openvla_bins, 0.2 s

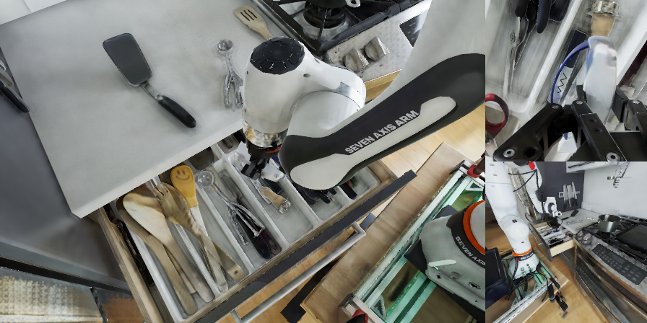R 42 15 710, -1 45 89, -52 76 -39, 31. Camera 591, 0 -45 -89

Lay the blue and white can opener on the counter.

128 128 128 128 128 128 1
